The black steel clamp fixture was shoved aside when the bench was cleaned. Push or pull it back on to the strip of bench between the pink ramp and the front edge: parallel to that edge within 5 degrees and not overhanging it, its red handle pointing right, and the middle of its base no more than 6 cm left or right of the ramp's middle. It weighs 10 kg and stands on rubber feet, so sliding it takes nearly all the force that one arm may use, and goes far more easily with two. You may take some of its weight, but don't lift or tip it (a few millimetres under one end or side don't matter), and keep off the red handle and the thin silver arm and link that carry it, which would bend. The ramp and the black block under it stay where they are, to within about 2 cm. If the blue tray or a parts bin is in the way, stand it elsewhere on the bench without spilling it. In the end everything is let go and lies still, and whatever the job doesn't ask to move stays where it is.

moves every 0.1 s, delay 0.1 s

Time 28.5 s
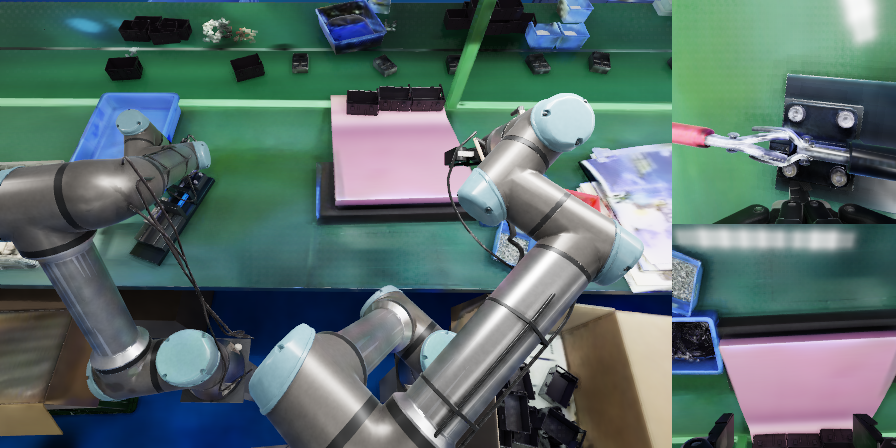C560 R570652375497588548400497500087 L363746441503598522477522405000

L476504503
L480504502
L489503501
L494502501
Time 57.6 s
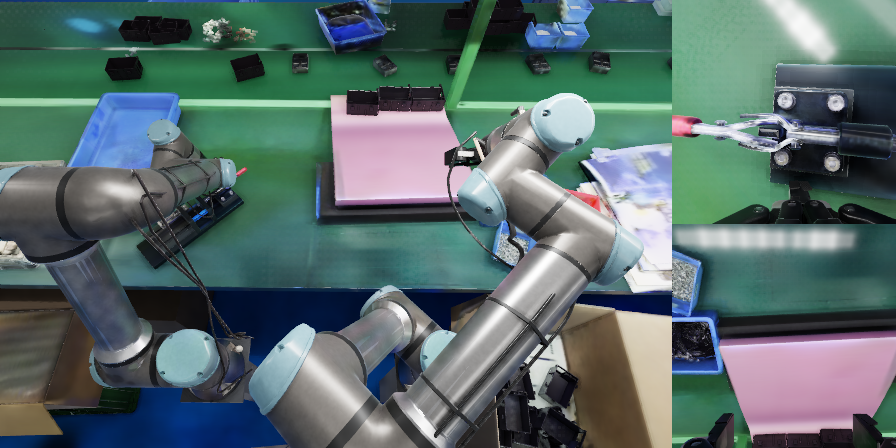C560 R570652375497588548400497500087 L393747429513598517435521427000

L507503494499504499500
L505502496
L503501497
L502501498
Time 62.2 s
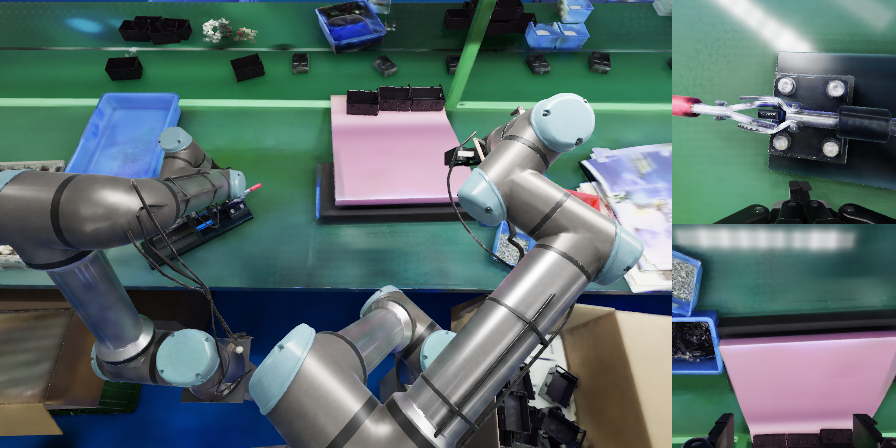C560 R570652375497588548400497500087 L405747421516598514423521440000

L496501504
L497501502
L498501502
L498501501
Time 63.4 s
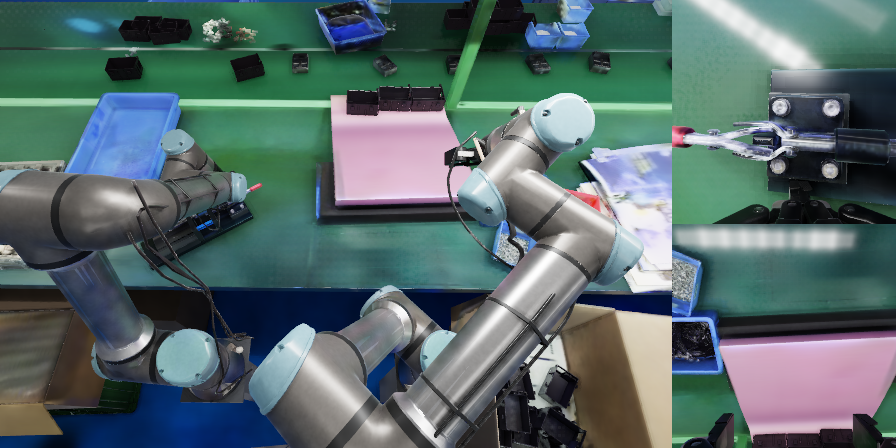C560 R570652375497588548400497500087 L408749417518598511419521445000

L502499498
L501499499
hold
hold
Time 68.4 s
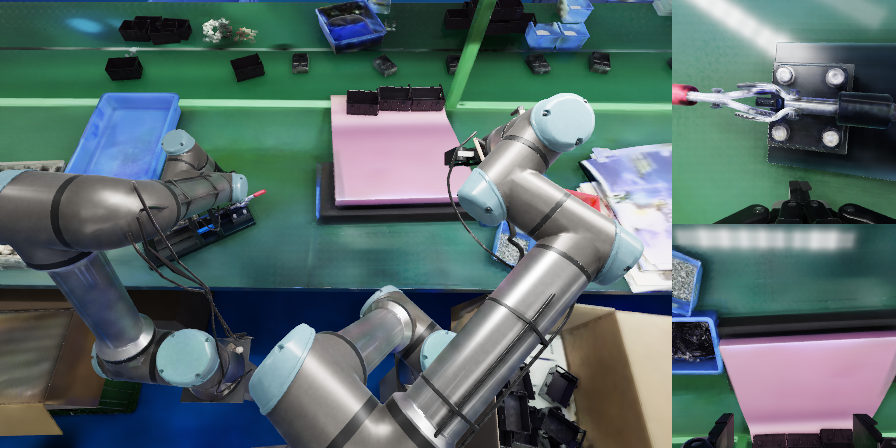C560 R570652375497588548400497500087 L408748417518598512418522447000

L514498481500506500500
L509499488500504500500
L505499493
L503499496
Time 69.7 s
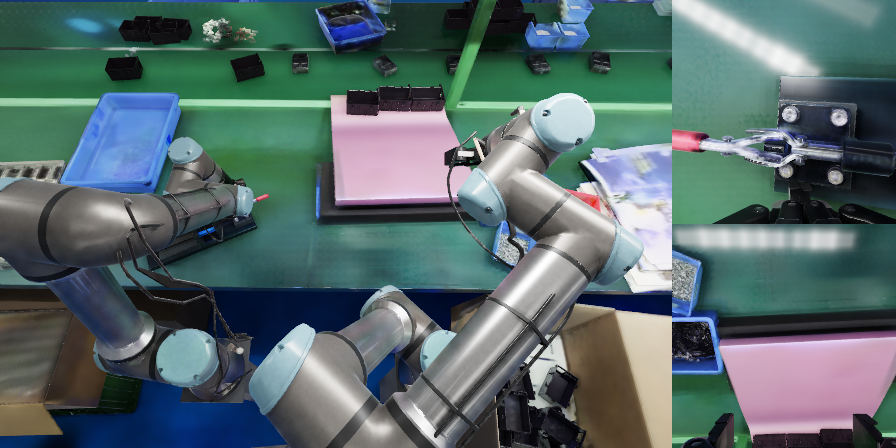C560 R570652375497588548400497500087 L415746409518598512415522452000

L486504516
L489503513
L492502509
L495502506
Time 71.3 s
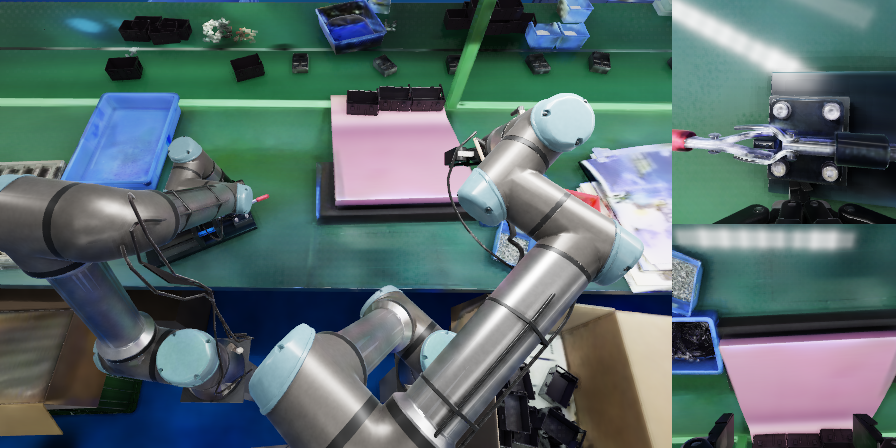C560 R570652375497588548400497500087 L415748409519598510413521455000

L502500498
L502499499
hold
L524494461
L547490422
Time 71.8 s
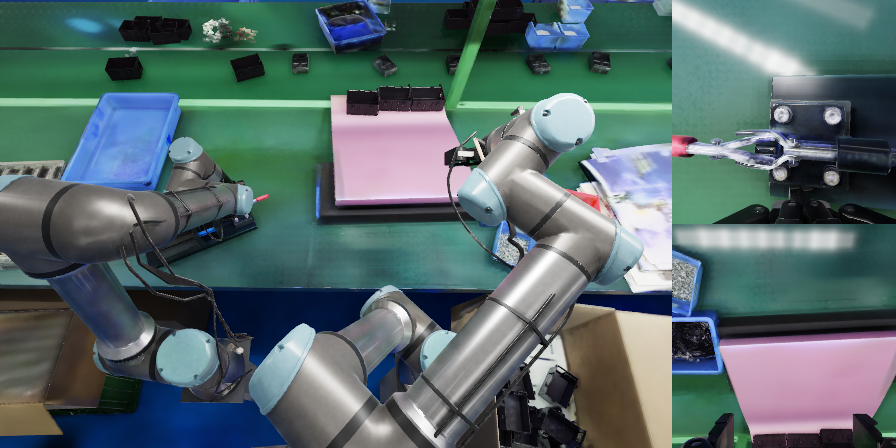C560 R570652375497588548400497500087 L415748409518598510413521455000

L500500500
L500500500
L504499494
L504499495
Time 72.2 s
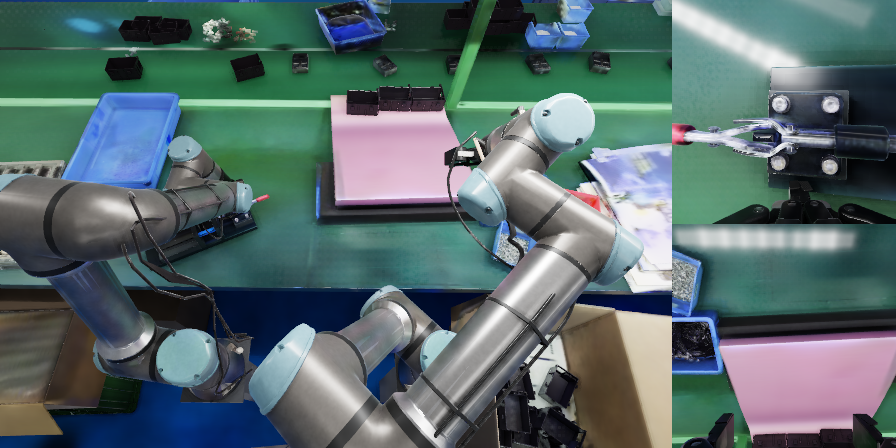C560 R570652375497588548400497500087 L414748410519598510413521456000

L502499497
hold
hold
hold
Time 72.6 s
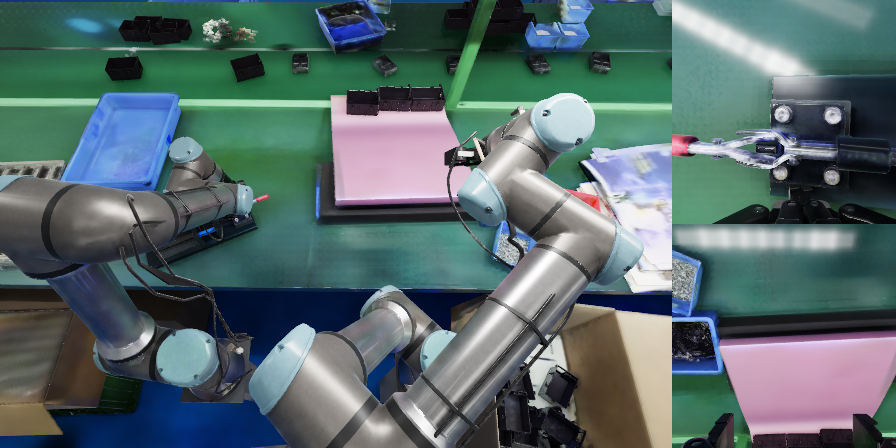C560 R570652375497588548400497500087 L415748409519598510413521455000

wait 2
L501501500
L502501499500502499500
L502501499
L502501499
L501501499
L501502499
L501502499
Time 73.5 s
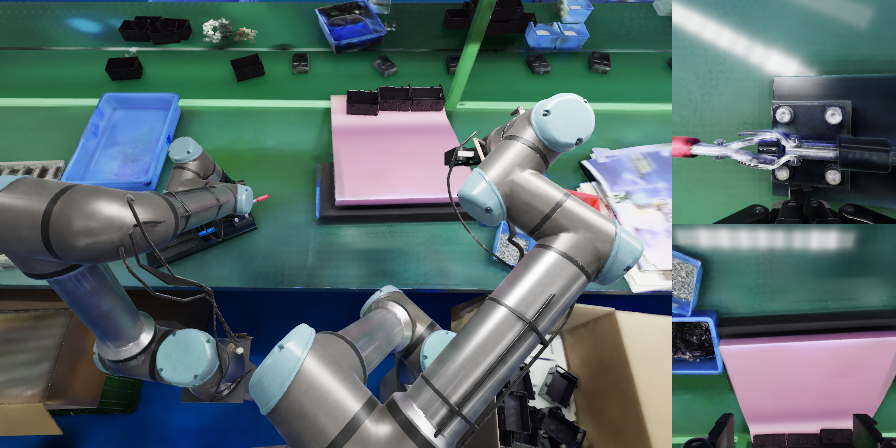C560 R570652375497588548400497500087 L416748409519598510413522457000

L501502499
L501502499
L500502499
L500502499
L500502499
L500502499
L500501499
L500501499
L523496460
L546491421
L545492421
L500500500
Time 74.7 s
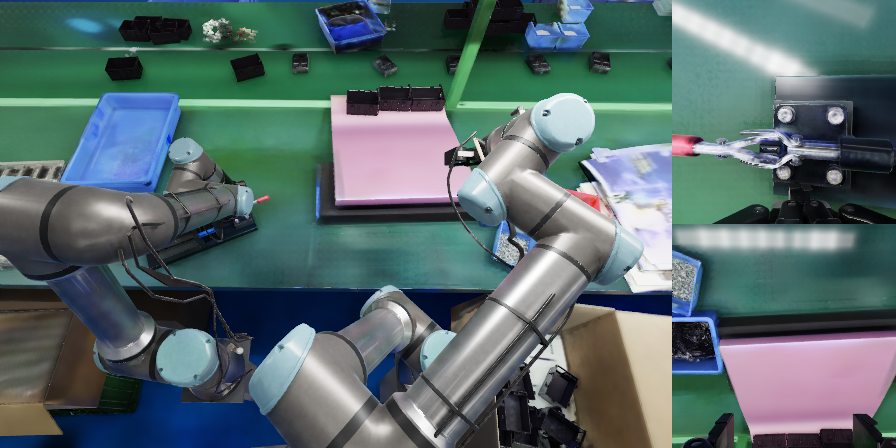C560 R570652375497588548400497500087 L416748408520598510412522457000

L500500500
L495503507
L493502510
L495501507
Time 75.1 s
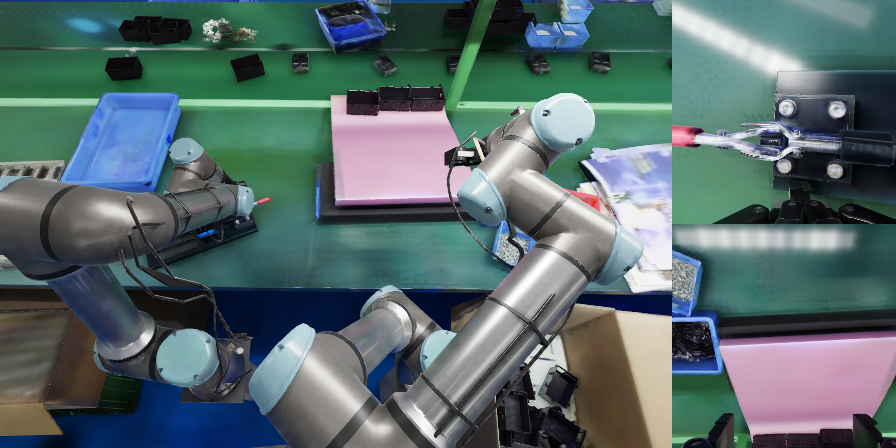C560 R570652375497588548400497500087 L416748408520598510412522457000

L496501505
L498501503
L498501502
hold
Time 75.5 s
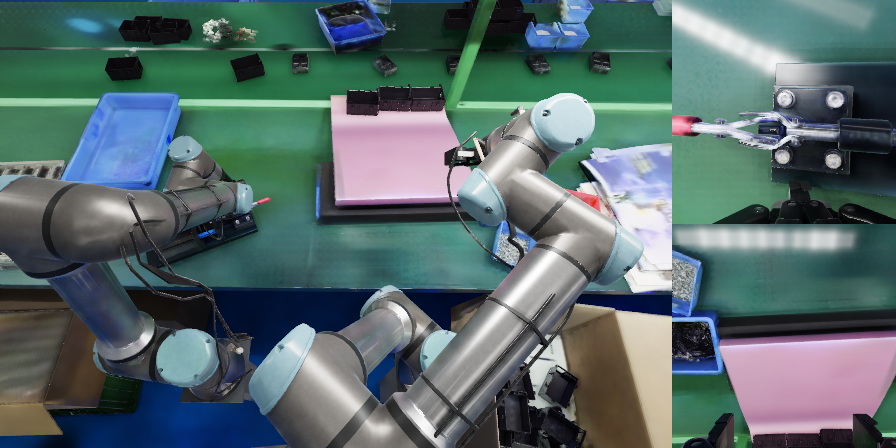C560 R570652375497588548400497500087 L415748410520598510412522457000

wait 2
L503501494500501500500
L506501488500502500500
L506501488
L505500491
L504500494
L502499497
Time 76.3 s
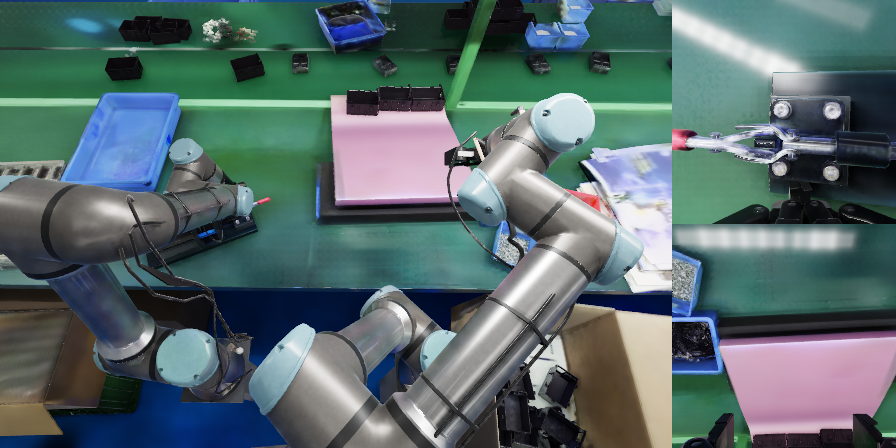C560 R570652375497588548400497500087 L416748407520598509412522458000

L502499498
L501499499
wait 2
L522495460
L544490420
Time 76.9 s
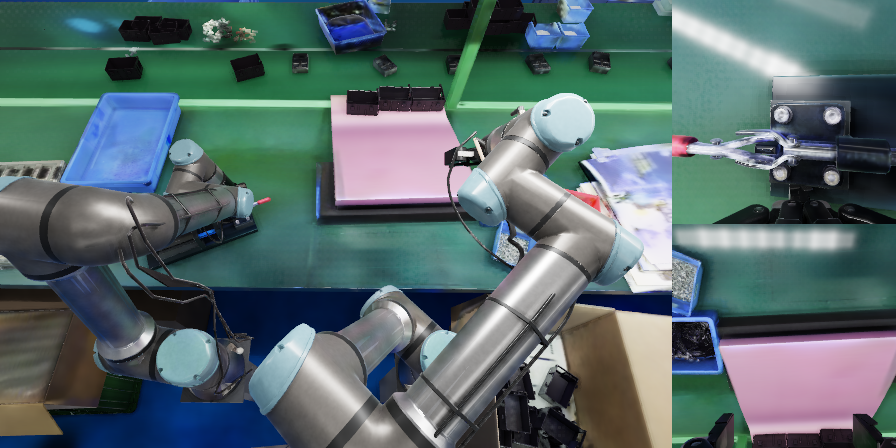C560 R570652375497588548400497500087 L417748407520598510412522459000

L500500500500500500500
L500500500
L504498494
L504498494
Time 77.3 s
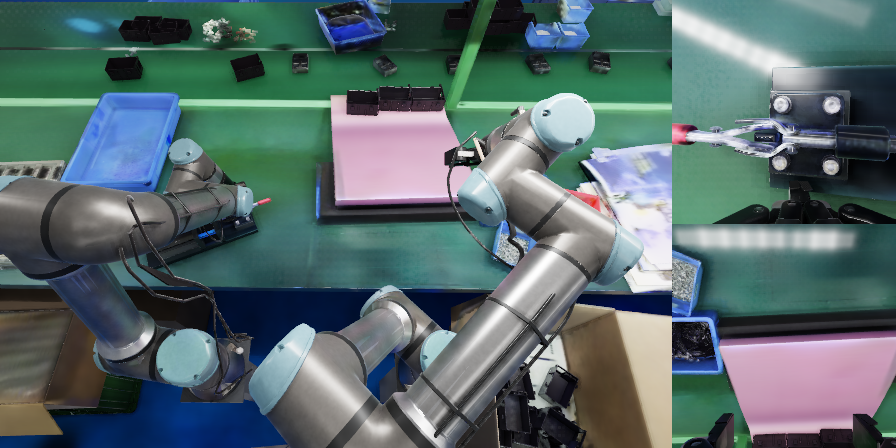C560 R570652375497588548400497500087 L416748408520598510412522459000

L502499497
hold
hold
hold
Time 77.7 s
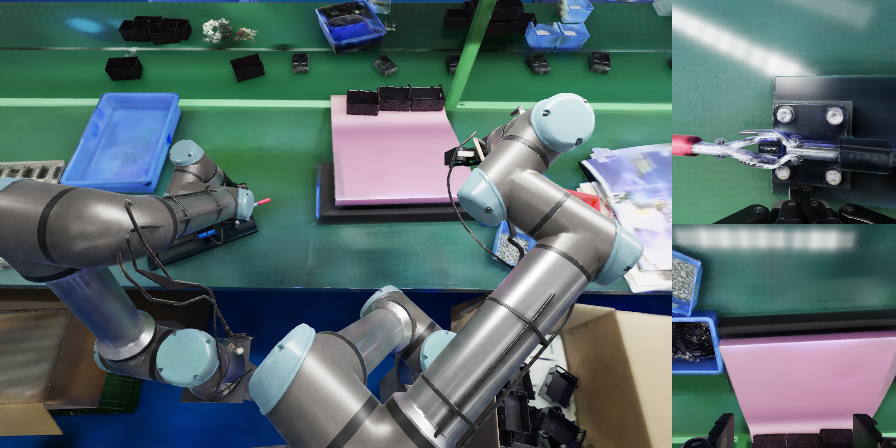C560 R570652375497588548400497500087 L417747407520598510412522459000

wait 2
L500502499499501500500
L500503498
L500503498
L500503498
L500502498
L500502498
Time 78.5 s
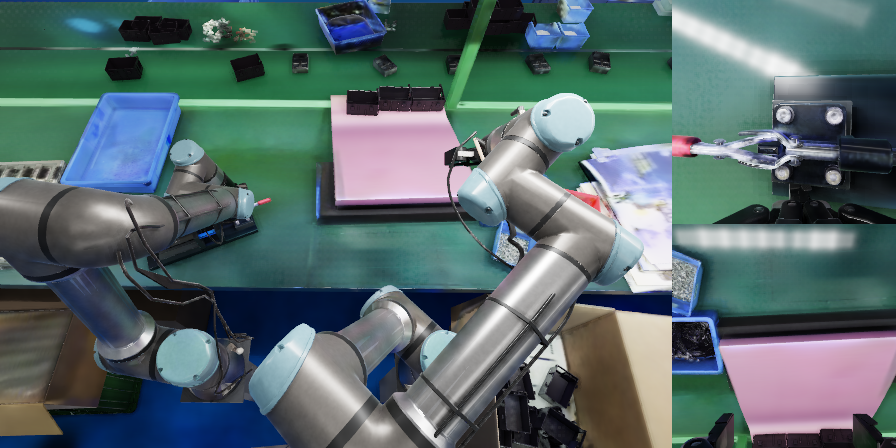C560 R570652375497588548400497500087 L417748407520598510411522459000

L500502498
L500502498
L500502498
L500502498
L500502498
L500502498
L500502498
L500502498
L500502498
L522497458
L543492418
L500500500500500500500
L500500500
L503499495
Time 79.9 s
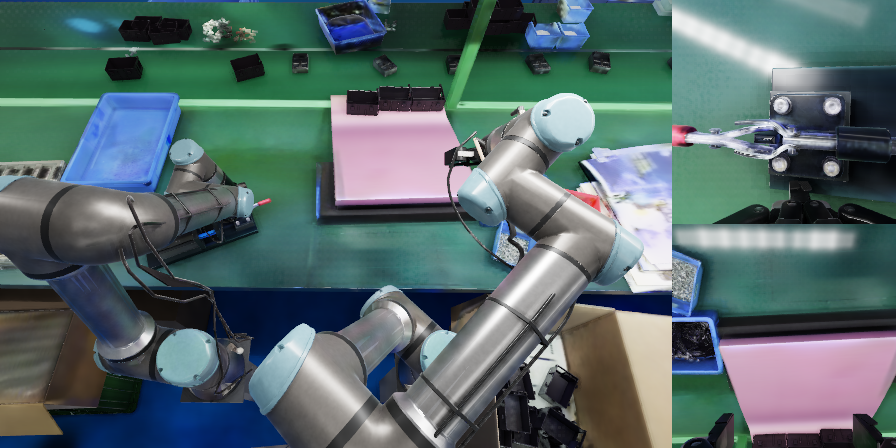C560 R570652375497588548400497500087 L416748408519598510411522459000

L503499495
L502499497
L501499499
hold
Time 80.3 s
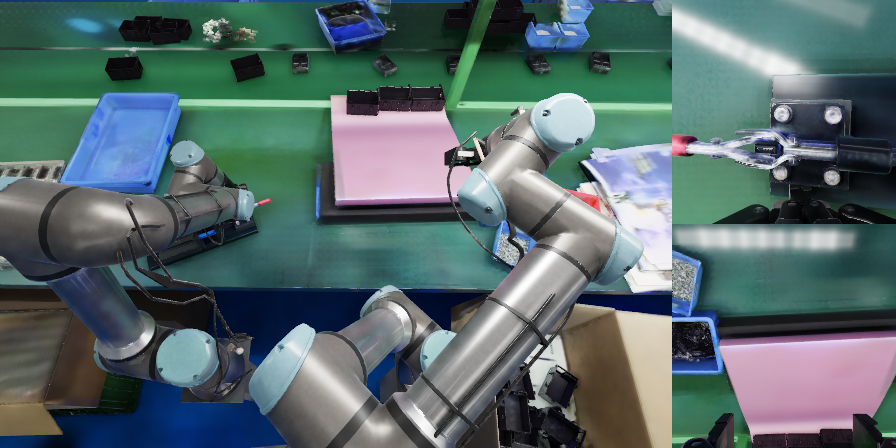C560 R570652375497588548400497500087 L417748406519598510411522459000

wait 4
L501500499499500500500
L501500498498501499500
L501500498
L501500498
L501500498
L501501498
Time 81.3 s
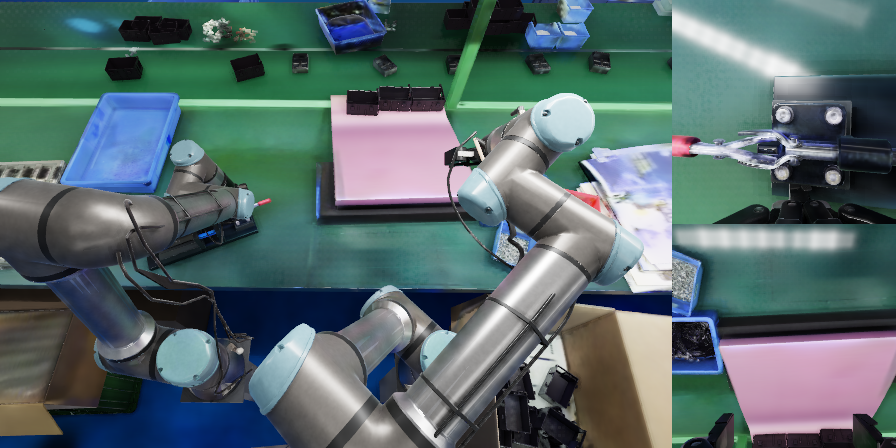C560 R570652375497588548400497500087 L417748406520598509411522460000

L501501498
L501501498
L501501498
L501501498
L501501498
L501501498
L501501498
L501501498
L501501498
L522496458
L543491418
L542492419
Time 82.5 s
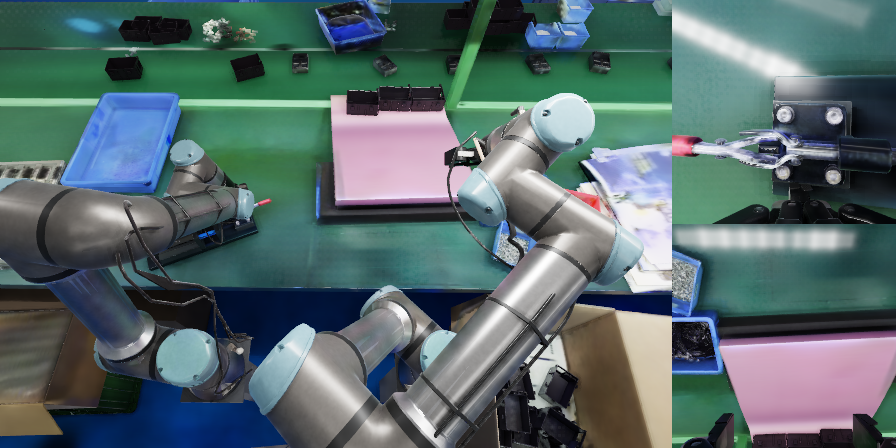C560 R570652375497588548400497500087 L418747405520598510411522460000

L500500500500500500500
L500500500
L498500504
hold
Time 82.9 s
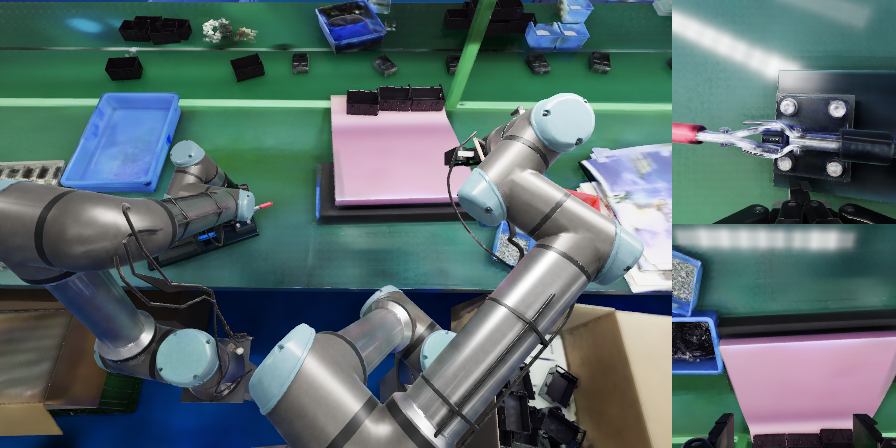C560 R570652375497588548400497500087 L418747405520598510411522460000

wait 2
L501502498500502500500
L502505494499504501500
L502505493499504501500
L502505494499503500500
L501504495
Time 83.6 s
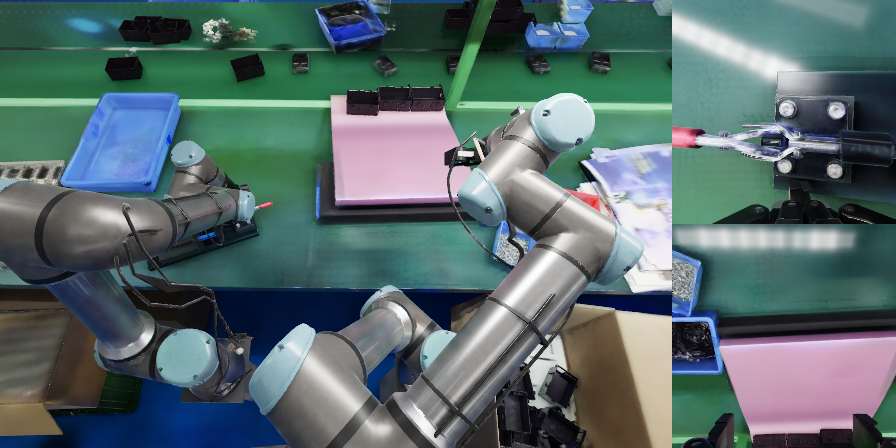C560 R570652375497588548400497500087 L419747405520598509410522462000

L500503497
L501502498
L500501498
hold
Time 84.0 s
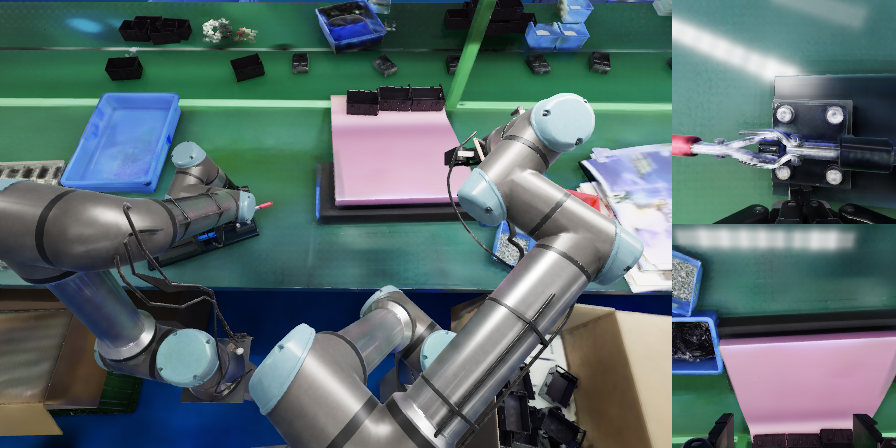C560 R570652375497588548400497500087 L419748404520598509410522463000

hold
L519495458
L539490418
L500500500
L500500500
L495503507
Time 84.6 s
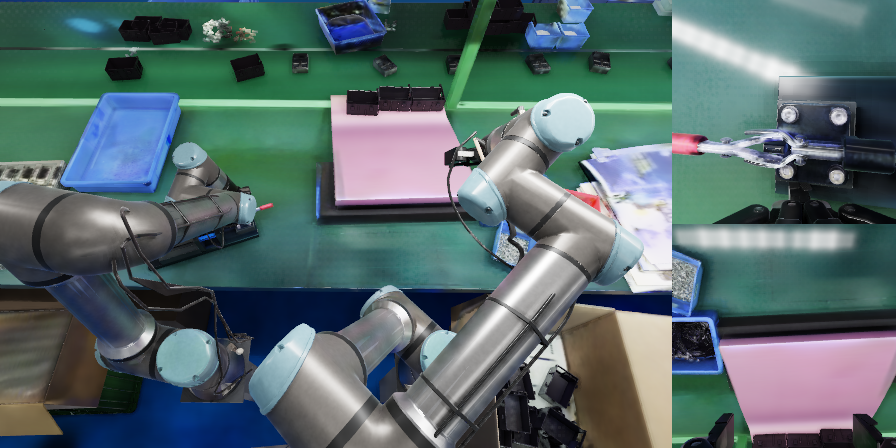C560 R570652375497588548400497500087 L420747403520598509410522463000

L496501504
L498500503
L499500502
L499499502
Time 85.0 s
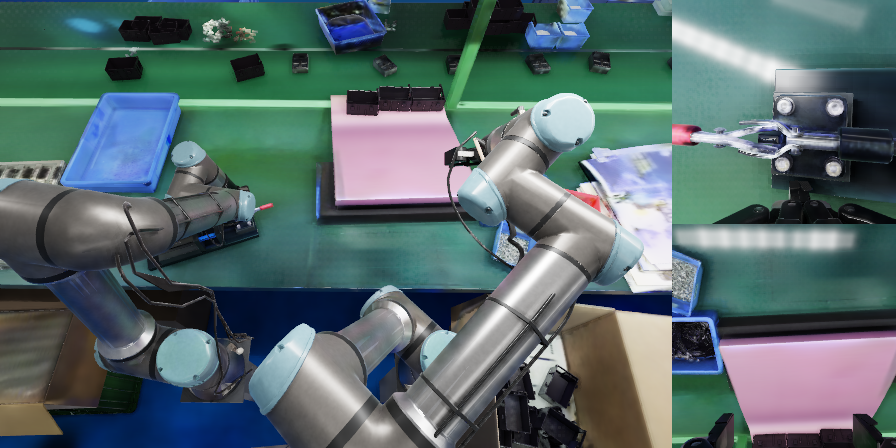C560 R570652375497588548400497500087 L419748404520598508410522463000

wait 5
L502501495
L504502491500502501500
L504502491
L504501493
L502500496
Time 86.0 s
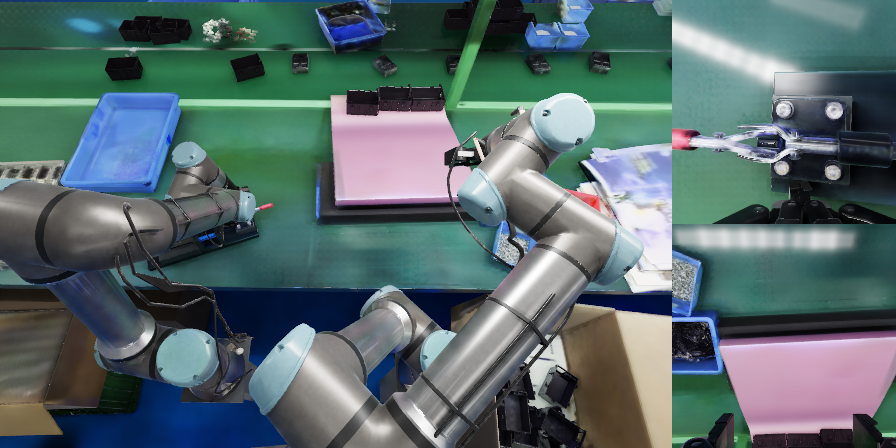C560 R570652375497588548400497500087 L419748403520598508409521463000

L501500497
hold
L520495458
L539491417
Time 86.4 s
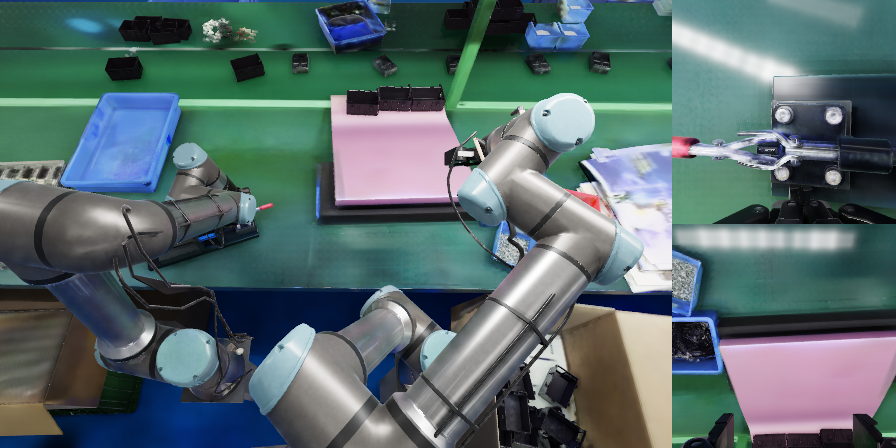C560 R570652375497588548400497500087 L420748403519598509409521464000

L538492418
L500500500500500500500
L500500500
L495502507
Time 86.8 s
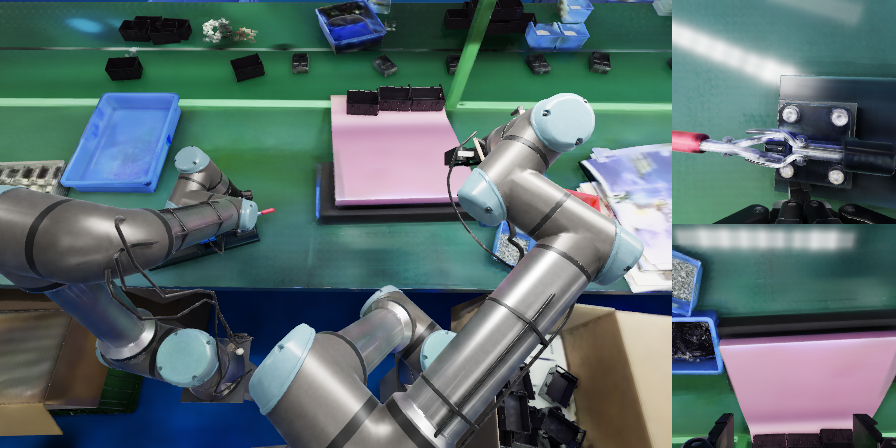C560 R570652375497588548400497500087 L421747400519598510409521465000

L497500505
L498500502
L499500502
hold
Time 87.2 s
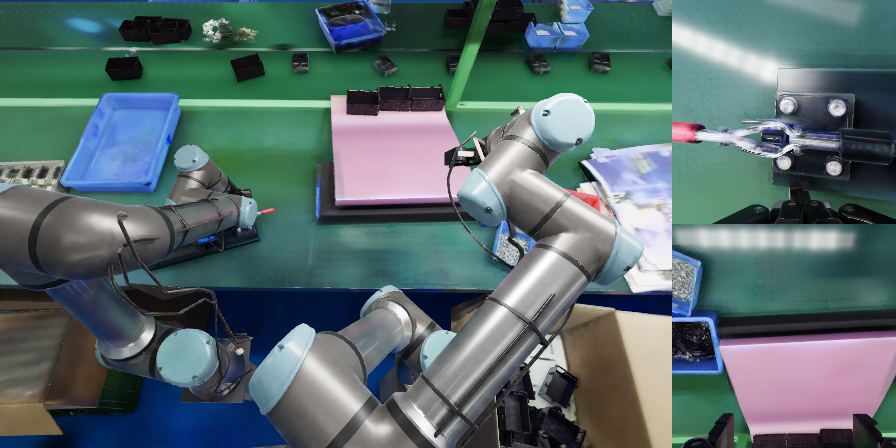C560 R570652375497588548400497500087 L421747401519598509409521465000

hold
L501503497499502499500
L503505493498504499500
L503505493498504499500
L502504493498504499500
L501503495
L501502497
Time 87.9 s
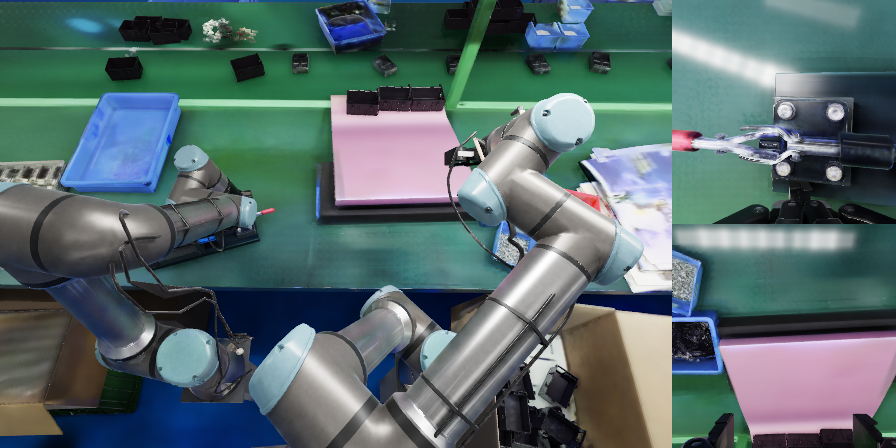C560 R570652375497588548400497500087 L421748400520598507408521467000

L500501498
hold
hold
L517495458
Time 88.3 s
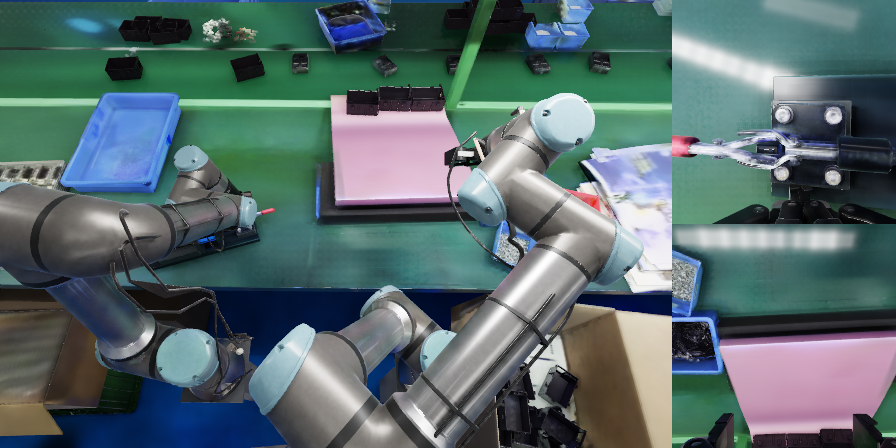C560 R570652375497588548400497500087 L421748400521598507408522468000

L534490416
L533491416
L500500500
L500500500
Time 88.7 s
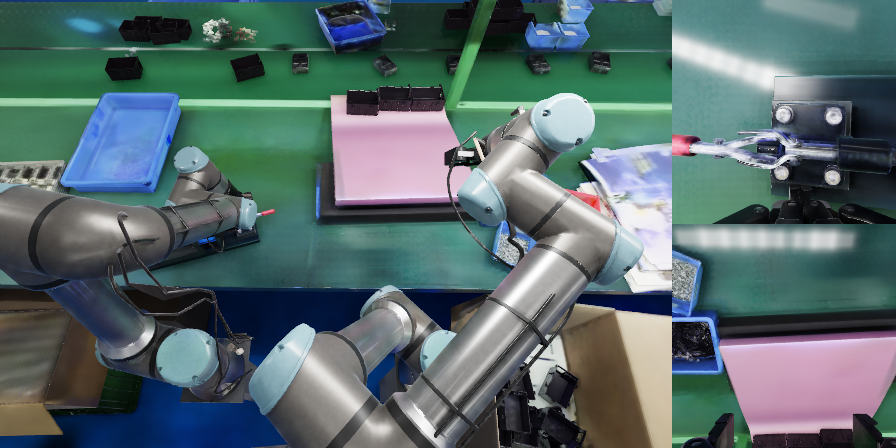C560 R570652375497588548400497500087 L423747397520598507408522469000

L491505516
L488506523
L488504525
L493502516
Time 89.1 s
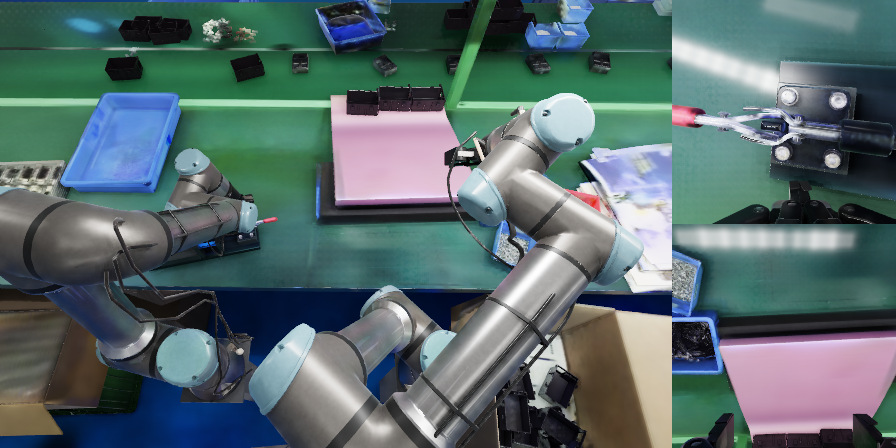C560 R570652375497588548400497500087 L423747397520598506408521469000

L496501511
L498500506
L499500504
L499500502
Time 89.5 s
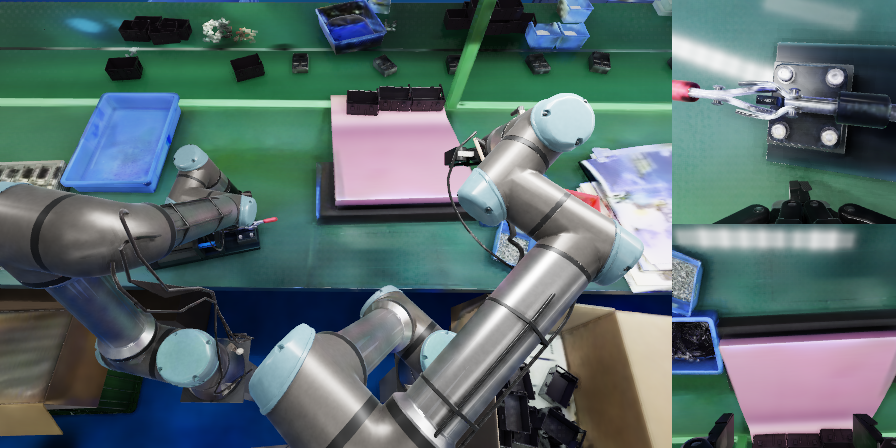C560 R570652375497588548400497500087 L421748400521598506408521469000

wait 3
L506500486501504500500
L512500472501509500500
L512500472501509500500
L510499477501507500500
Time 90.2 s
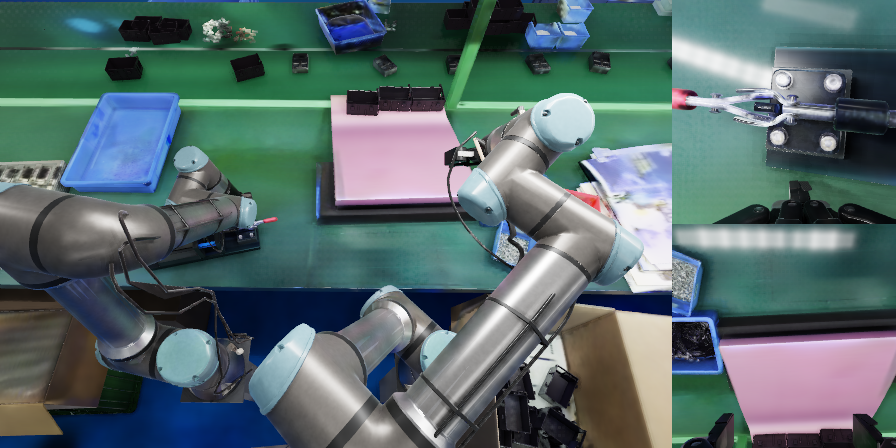C560 R570652375497588548400497500087 L422748398521598506407522471000

L507499486501504500500
L504499492
L502500496
L501500498
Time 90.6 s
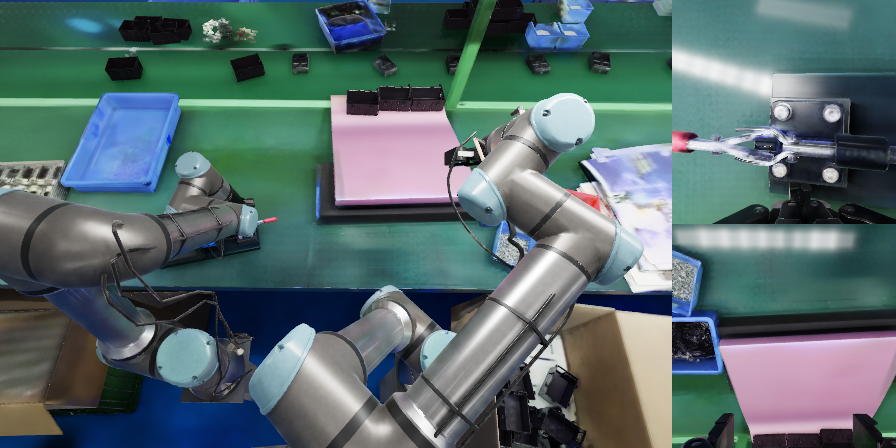C560 R570652375497588548400497500087 L424748394521598506406522475000

hold
hold
L513495456
L526490413
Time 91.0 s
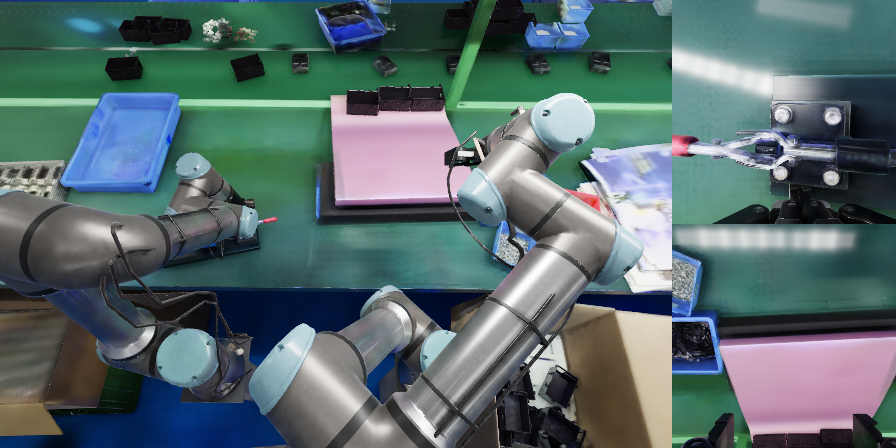C560 R570652375497588548400497500087 L424748393521598507405522476000

L525492414
L500500500500500500500
hold
L495503512
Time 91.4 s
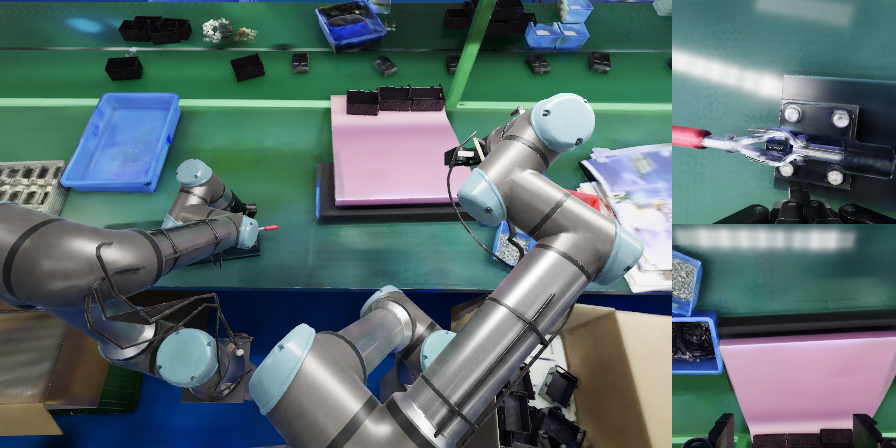C560 R570652375497588548400497500087 L427746388521598508405522476000

L494504517
L494503515
L496502511
L497501507
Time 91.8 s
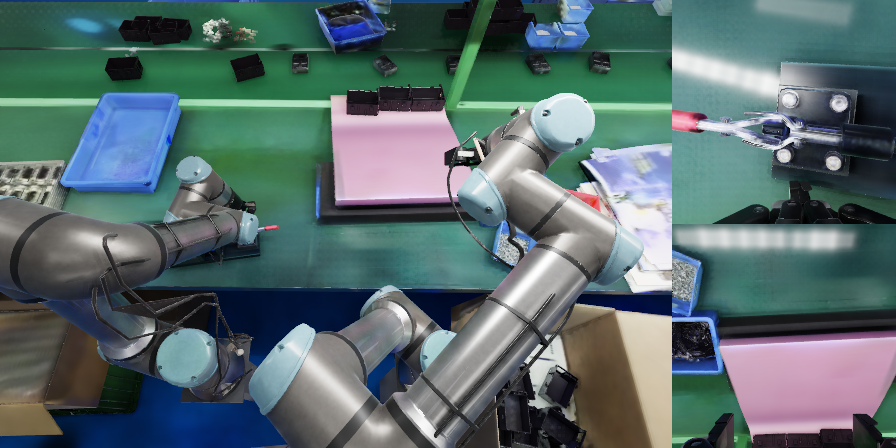C560 R570652375497588548400497500087 L425747391521598508405522476000

L498501504
L499501502
hold
hold
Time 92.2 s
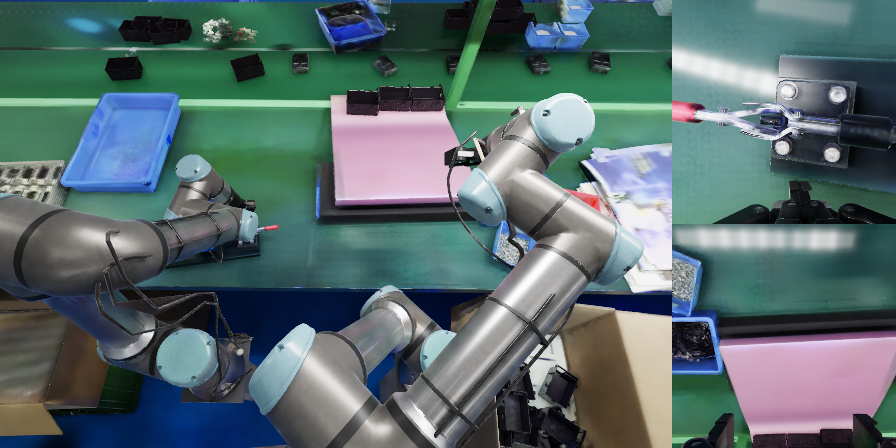C560 R570652375497588548400497500087 L425747392521598508405522476000

hold
L503502492499505500500
L506504482497509500500
L506504483497509500500
L505503485498507500500
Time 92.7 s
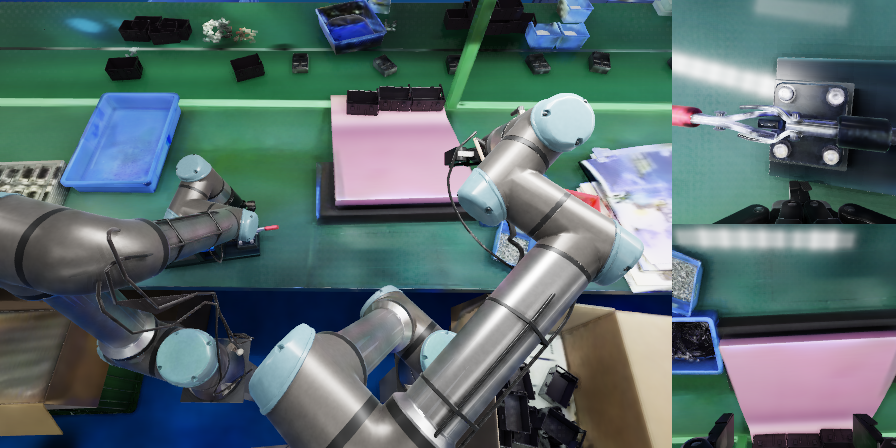C560 R570652375497588548400497500087 L425747391521598506405522479000

L504501491499504500500
L502500495
L502500497
L501500498
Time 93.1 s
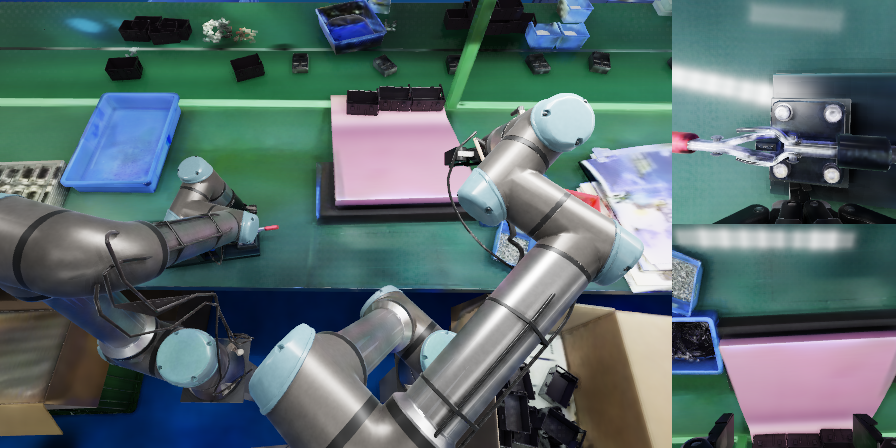C560 R570652375497588548400497500087 L426748388521598504404522482000

hold
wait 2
L509495455
L518490411
L500500500500500500500
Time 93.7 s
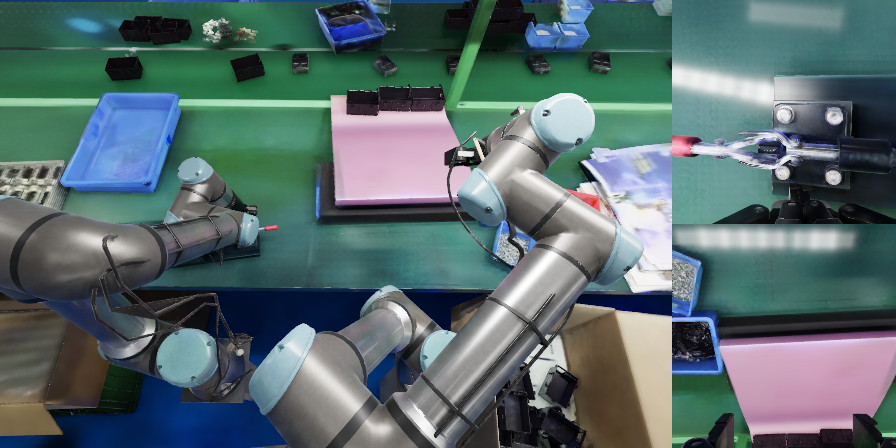C560 R570652375497588548400497500087 L427748388521598505404522483000

hold
L501499497
L501499497
hold
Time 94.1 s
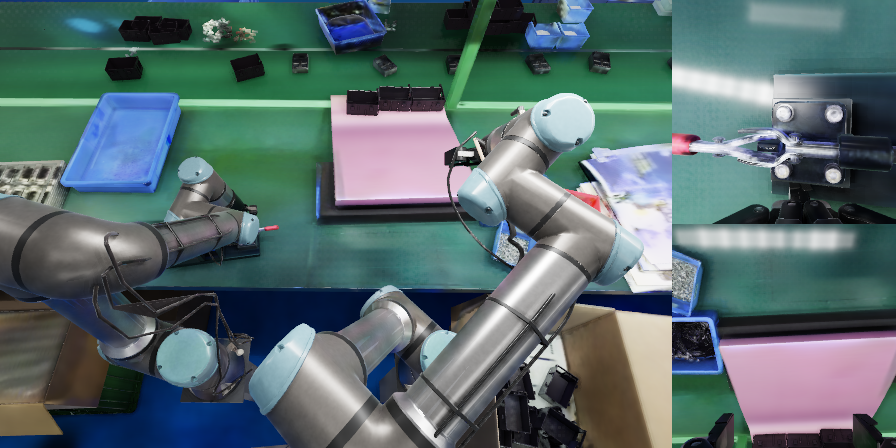C560 R570652375497588548400497500087 L427748388521598504404522483000

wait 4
L500501499499500500500
L500501498498501500500
L500501498
L500501498
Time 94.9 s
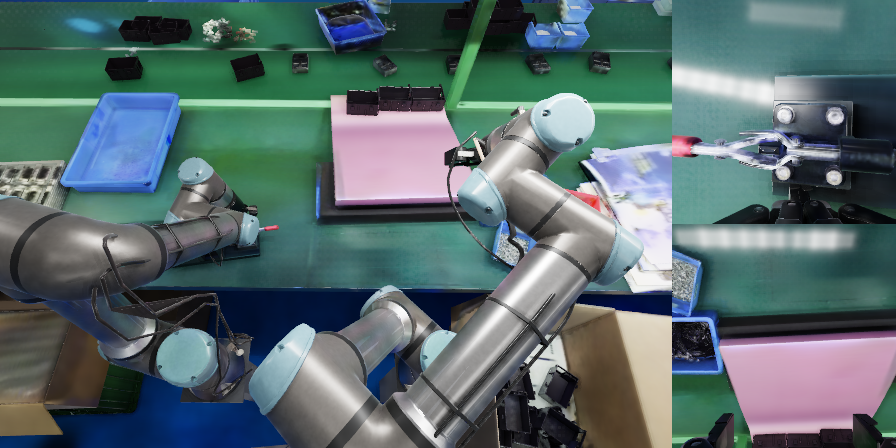C560 R570652375497588548400497500087 L427748388521598505404522483000

L500502498
L500502498
L500502498
L500502498
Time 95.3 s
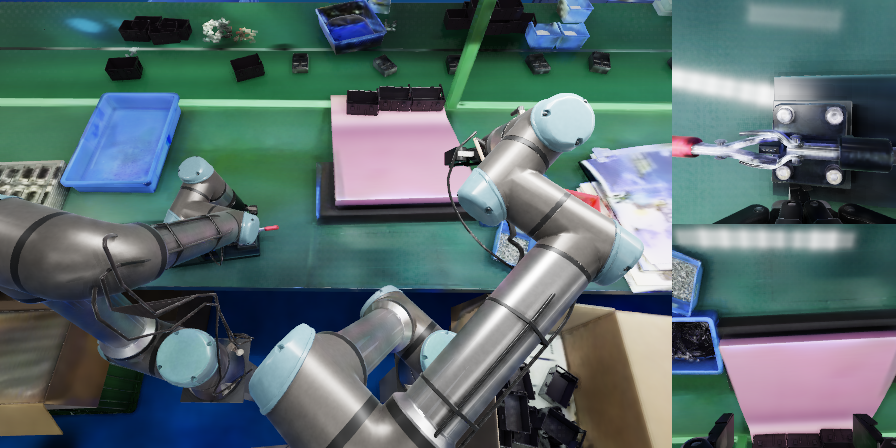C560 R570652375497588548400497500087 L427748388521598504404521484000

L500502498
L500502498
L500502498
L500502498
L500502498
L500502498
L500502498
L509497454
L517492410
L500500500500500500500
L500500500
L497503506
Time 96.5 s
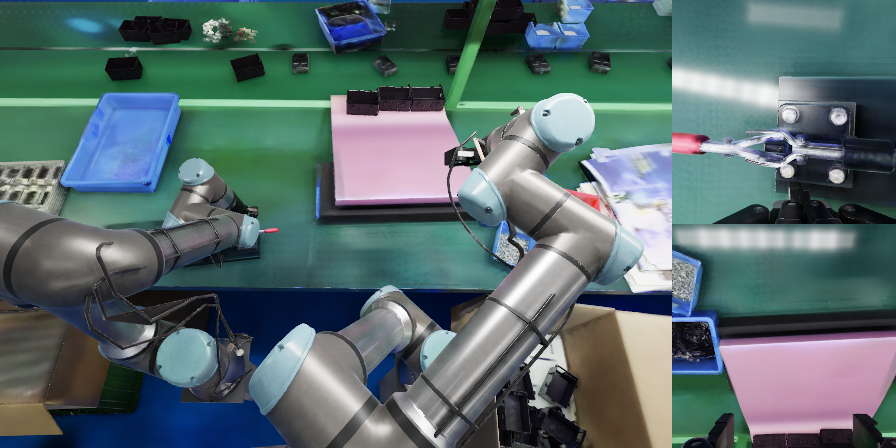C560 R570652375497588548400497500087 L428746386521598504404521484000

L496503511
L497502510
L498501508
L498501505
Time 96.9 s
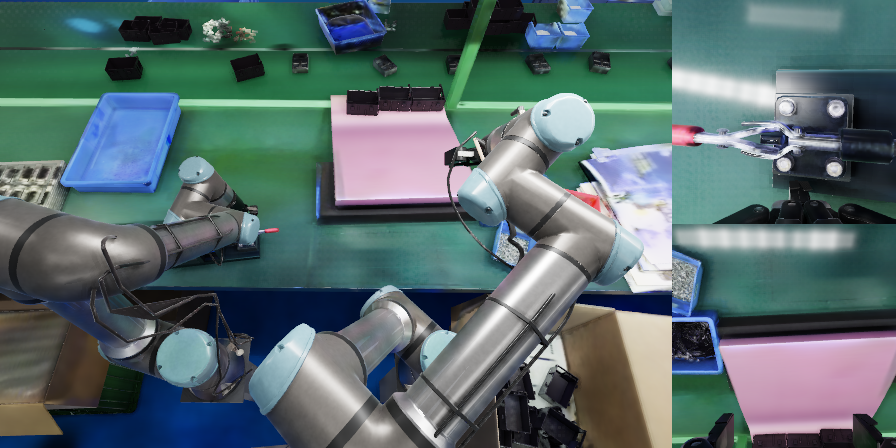C560 R570652375497588548400497500087 L427747388521598504404521484000

L499500504
L499500503
L500500502
hold
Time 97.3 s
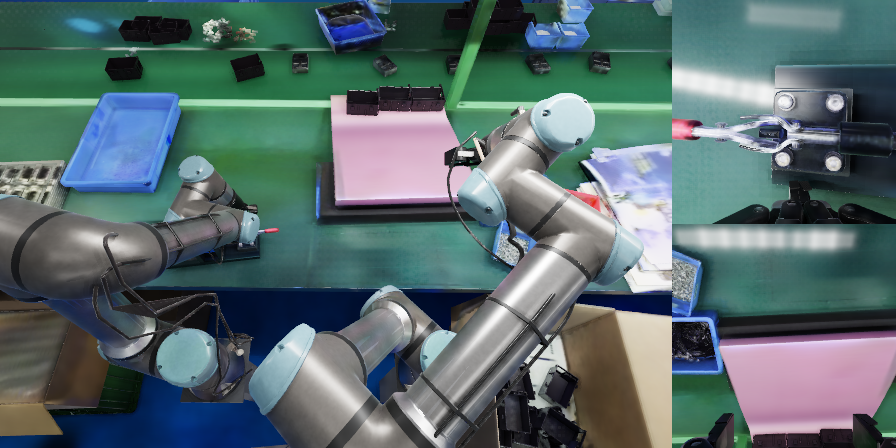C560 R570652375497588548400497500087 L427747389521598504404521484000

hold
L501501495500501500500
L502502489499502500500
L502502489
L502501491
